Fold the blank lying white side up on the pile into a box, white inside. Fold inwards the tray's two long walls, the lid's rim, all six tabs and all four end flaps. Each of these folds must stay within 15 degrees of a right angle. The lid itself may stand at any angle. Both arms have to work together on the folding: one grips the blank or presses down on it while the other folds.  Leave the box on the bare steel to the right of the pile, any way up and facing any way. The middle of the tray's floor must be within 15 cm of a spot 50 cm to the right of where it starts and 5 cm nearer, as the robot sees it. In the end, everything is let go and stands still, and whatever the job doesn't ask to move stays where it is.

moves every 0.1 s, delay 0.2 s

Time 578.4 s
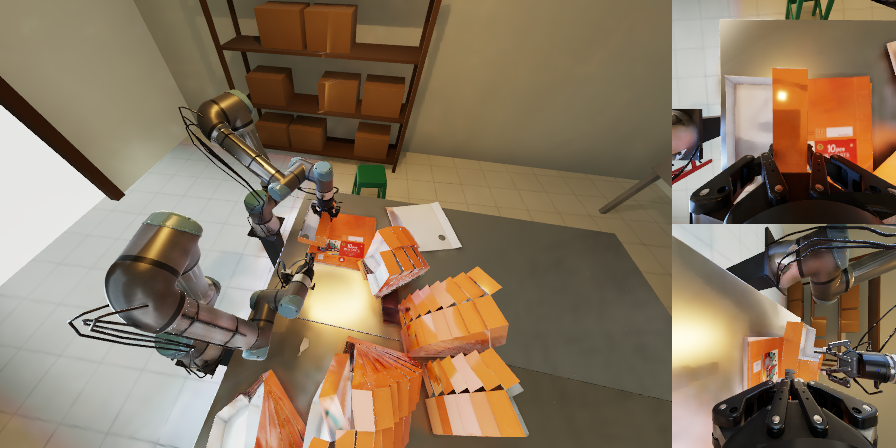C552 R477722376517542589508409541000 L489718422500600500598500480051

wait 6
R503500496499501499500
R513496487497502497500
R527491471494505494500
R544483450489507490500
R558474427485510487500
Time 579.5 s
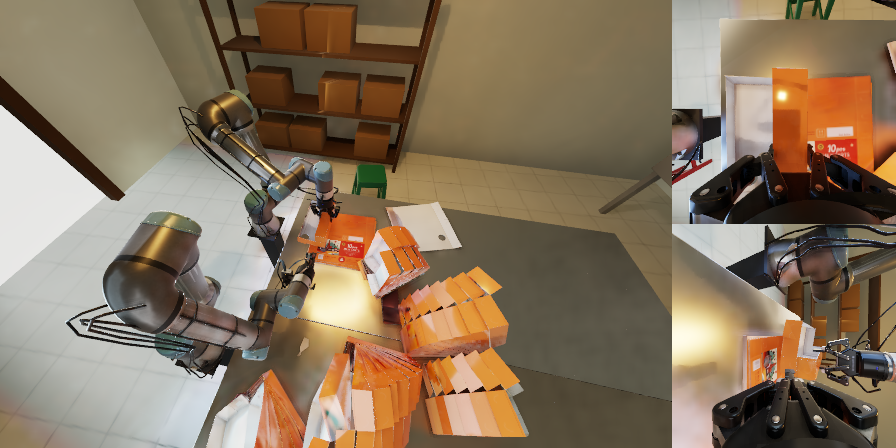C552 R479721375518543589508410542000 L489718422500600500598500480051

R567464403480512484500
R553469419483510487500
R552461402480511487500
R547451384476512487500
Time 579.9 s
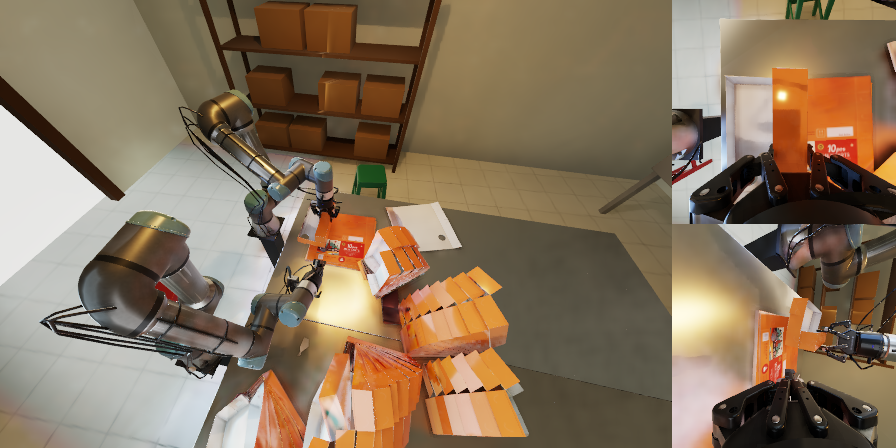C552 R493714357531551580502415553000 L489718422500600500598500480051

R535459404480510489500
R528448385476511489500
R516438370472512490500
R509449393477510492500
